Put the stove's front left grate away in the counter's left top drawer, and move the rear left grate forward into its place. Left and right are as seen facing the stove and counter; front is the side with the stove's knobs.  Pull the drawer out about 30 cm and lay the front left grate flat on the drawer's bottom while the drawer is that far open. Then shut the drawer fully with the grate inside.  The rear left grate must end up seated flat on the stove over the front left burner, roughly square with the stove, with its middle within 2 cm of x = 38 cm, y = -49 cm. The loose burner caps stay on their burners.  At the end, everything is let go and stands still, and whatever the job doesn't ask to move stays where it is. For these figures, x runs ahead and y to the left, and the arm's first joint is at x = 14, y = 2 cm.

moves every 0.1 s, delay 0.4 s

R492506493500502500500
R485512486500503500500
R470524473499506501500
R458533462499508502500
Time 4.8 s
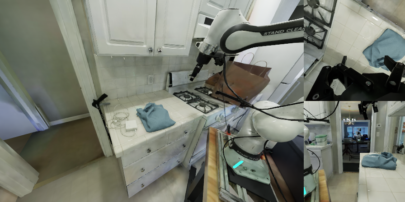C531 R573549410492595531447523418084e669495311

R449540455499510502493
R445544452499511502493
R444545451498512502492
R443546451498513503500
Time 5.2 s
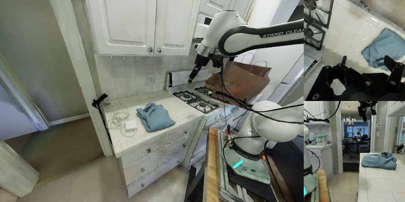C531 R569553406494595531445522420084e667494311

R443546452498513503495
R443546451498513503500
R442545451497513503494
R440544451497513502500
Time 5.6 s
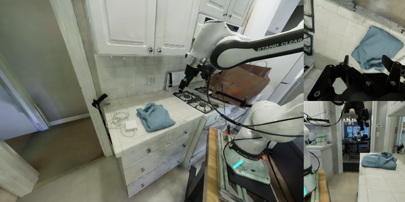C531 R553565391496595531436521426075e660491312

R439544451497513502494
R439545453497513502500
R442551458497513502494
R445556461497514502500
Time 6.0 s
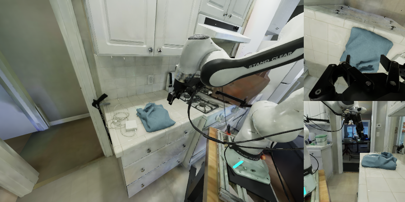C531 R537580375497595531427519434068e649488317

R451564465498513503500
R455571467499511504500
R464577471502507506500
R471582473504504508500
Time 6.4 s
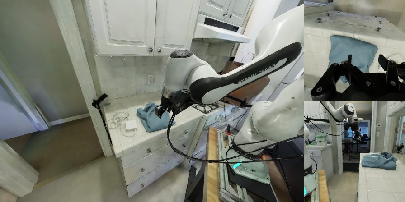C531 R522594359499596529419516443061e633486325

R481585476506502509500
R489586479506501510500
R496583485506500509500
R501579489506500508500
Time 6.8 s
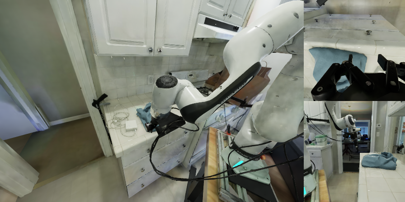C531 R512614350498595531414514451060e615489337

R502567493505500507500
R500556494504500507500
R496540496503500506500
R494529497502500505500
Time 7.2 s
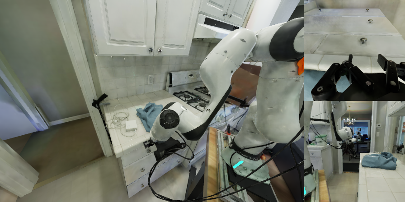C531 R510640344490592539413510452060e598498346

R493516499501500504500
R493507500501500503500
R493501501
R493499501
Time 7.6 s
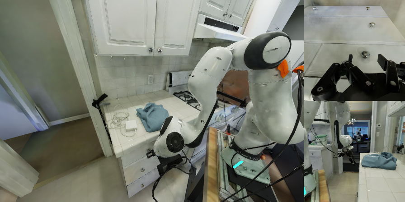C531 R513657343485589543412508453060e587506348

R494498501
R495499501
R496499501
R496499502
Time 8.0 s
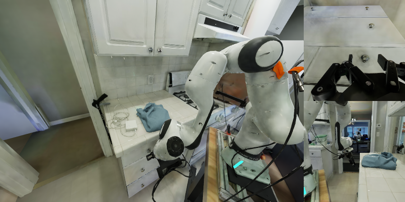C531 R513660342484589543412507453060e584509348

R496499502
R496499502
R496499501
R496499501
R497499501
R498499500
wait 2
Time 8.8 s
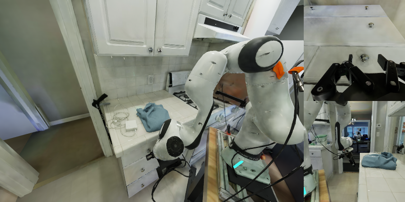C531 R512660342484589543412507453060e584509348

hold
hold
R495508508
R490517515
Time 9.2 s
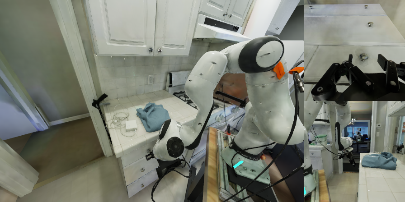C531 R512660343483588544412506453060e583509347

R485527521
R483534524499499499500
R484533519
R486529514
R490520507498499500460
R493511502499499500460
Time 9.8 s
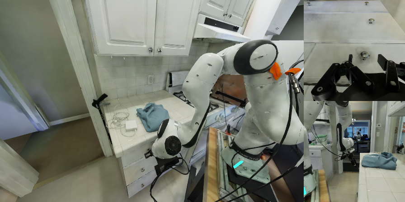C531 R509663348482587545412506452060e581511349

R496505500499500500460
R498502499499500500460
R499501499499500500462
R499502498499500500470
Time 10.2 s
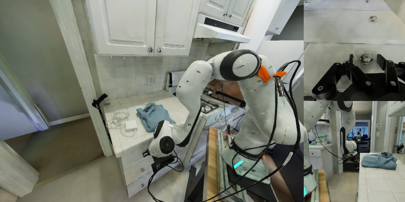C531 R506670352482588545413507452052e577517351

R499502498499500500470
R499502498499500500470
R499502498
R499502498
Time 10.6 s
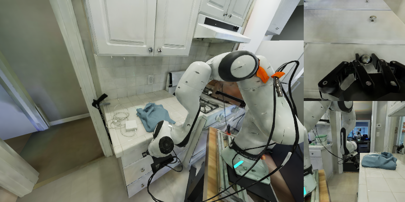C531 R505671353482588545413507452031e576518352

R499502498
R499502498
R499502499
R499502499
R499502499
R499502499
R499502499
R499502499
R499502499
R499502499
R505502488
R512502478498500499490
R523502460
R533501443497500498490
R543501428496500498490
R548501419496500498490
R550501417495500497490
R550501418495500497490
R548501421495500497490
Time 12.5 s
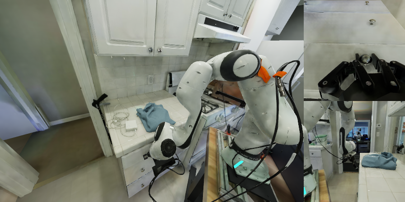C531 R508671347482588544413507452031e577517350

R547500424496500497490
R546500426496500497490
R546500428496500497490
R545500430496500497490
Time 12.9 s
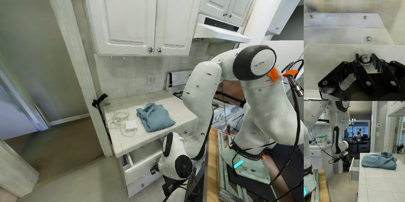C531 R520671327483589542413506451031e577514343

R544500433497500497490
R540500441498500497490
R536499448
R528499461499501498490
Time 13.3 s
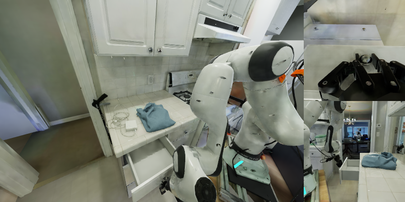C531 R532671307484591539413506451031e577513335

R522499472e504498480
R515499485e504498485
R510499493
R507499498
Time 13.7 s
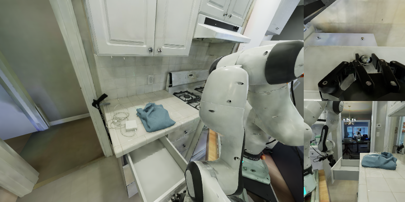C531 R541671290485592536413505450031e577514328

R506499501
R505499502
R505499502
R505499502
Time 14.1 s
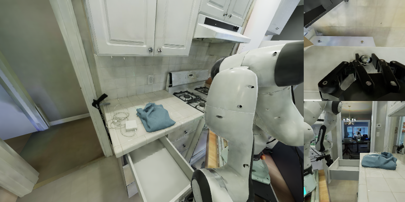C531 R545671284485593535413505450031e577514325

R505499502
R502499501501501498521
R500499500501501498521
R500498500501501499521
R500498501501500499513
R503486501501501499505
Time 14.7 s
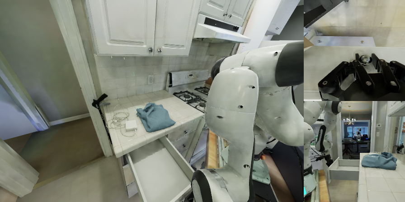C531 R545671284486593535413505450031e577514325

R505474500501503498500e523477494
R508449497501505499500e542460495
R508426495501506500500
R509408504501507502500
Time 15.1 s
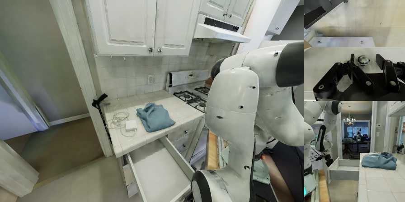C531 R544671283486593534413505451052e578514324

R512399519502508502500
R512406550503510502500
R511416574502512503500
R509432593502513503500
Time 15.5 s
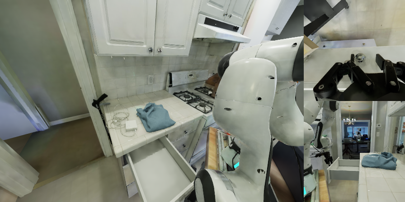C531 R545661277492595532409506459051e585507323

R508443601501514503500
R507450602500513503500
R507454599499513503500
R510457596498513503500
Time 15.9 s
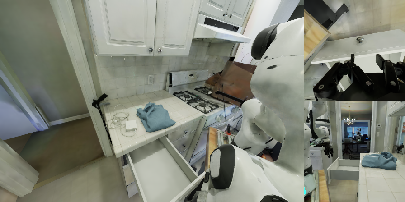C531 R544635283496596528405505471051e609492325

R514459593497514502500
R523464592497515501500
R529467590496515500500
R538472587496515499500
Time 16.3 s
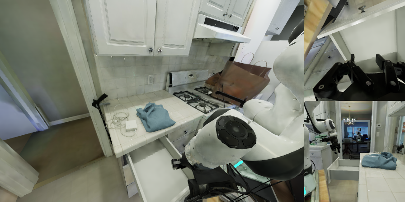C531 R542621310498596526401502486051e633486324

R544476584496516499500
R552482580495517499495
R558487577495517500495
R564493572495517500494
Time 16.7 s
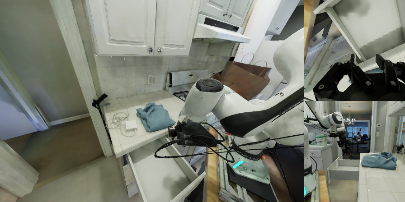C531 R542609337499597522400498503051e647486324

R568497569495516500500e532512476
R571500566496515500495e525511474
R573502564496515499500
R573503562496515499494
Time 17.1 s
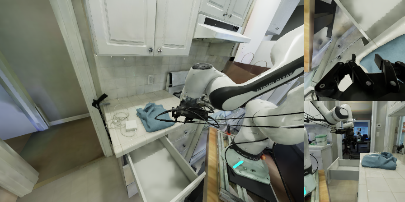C531 R552603364501598518402497522046e656488323

R572504561496515499500
R570504561495515500500
R568505561495515500500
R565504563495515500495
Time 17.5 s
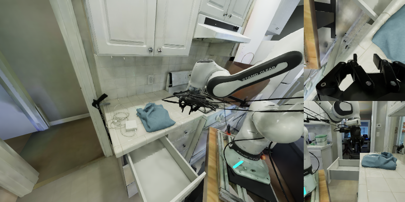C531 R569603387501599513408496540040e660490319

R562505565495514500495
R560507567495514499494
R560510568494515499500
R560514568494515499495
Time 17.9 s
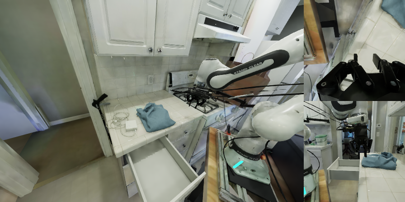C531 R588603407501600509417495556037e660490318

R560518568493515499500
R558524566494513499500
R557528565495511499500
R555533561495509499500
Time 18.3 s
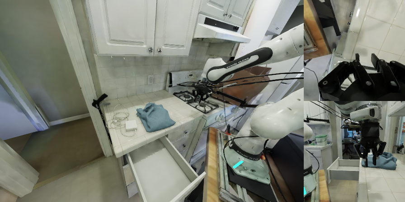C531 R606603427499600506429495570030e654487326

R553536557496507499500
R545535549496505498500
R539533541497504498500
R528527530497502499500
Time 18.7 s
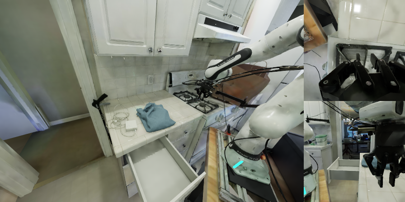C531 R624608447499600503440497580027e645486342

R521521522
R512513512
R506507504
R502503499
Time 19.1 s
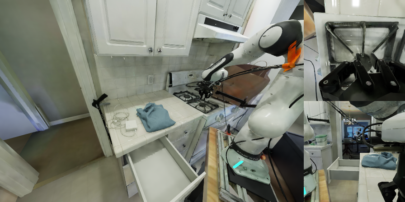C531 R637617462500600502447498585027e636489358

R501501496
R500501495
R500501494
R500501494498500502500
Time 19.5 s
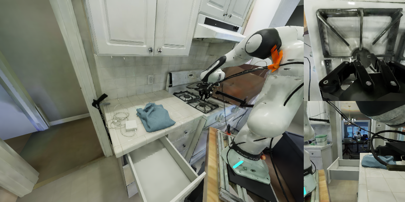C531 R642621467502600501447500585027e632492366

R500501494498500502500
R500502494498500502500
R500502493498500502500
R500502493498500502500
R500502493498500502500
R500502493498500502500
R500502493498500502500
R500502493498499502500
R500502493
R499501493
R499501494
R498501494
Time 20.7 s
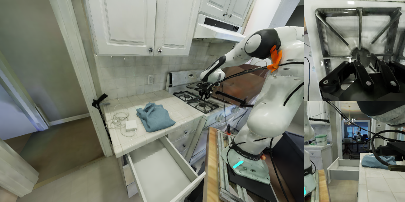C531 R642621468501600502448499585027e632493366

R498501494
R498501494
R498501494
R498500495
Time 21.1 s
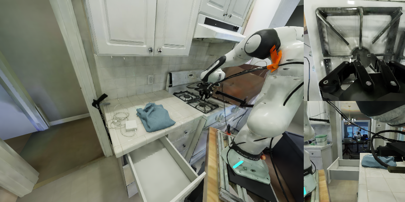C531 R642621468501600502447499585027e632493366

R499500496
R499500497
R499499498
R498499498
R498499498
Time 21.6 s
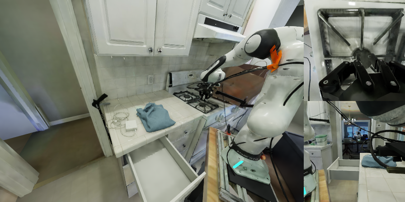C531 R642621467500600500447500585027e632493366

R497510497
R496521495
R497528496500499500500
R498532498
R501530502
R502526504
R503516505
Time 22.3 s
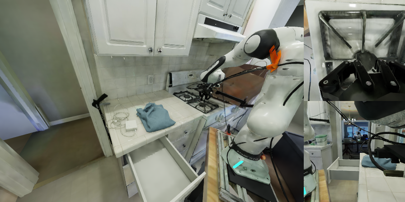C531 R641624465499600499447501585027e631493367

R502508505
R501502505
R500500506
R500499506
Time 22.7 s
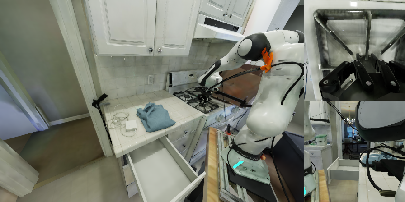C531 R641632464500600498446502584027e629495371

R500499506
R499499506
R499499506
R499499506
R499499506
R500499506
R500500504
R500500502
hold
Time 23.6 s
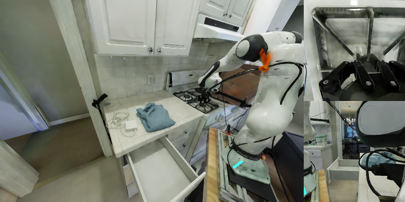C531 R642634464500600498446502584027e628496373

hold
R500500501501500500473
R500500501501500500473
R500500500500500500477
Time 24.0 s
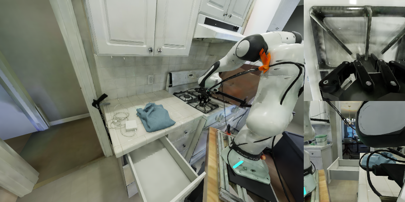C531 R642633465500600499446501584027e628496373

R500500500500500500486
R500500500500499500492
R500500500500499500491
R500500500500499500491
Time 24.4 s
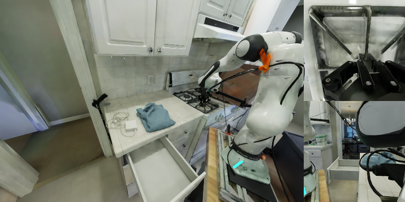C531 R642633465500600500446500584012e628496373

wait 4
R500490500
R500479500
R500466500
R500452500
R499444501
R499440503502503501492
R499449503502503501492
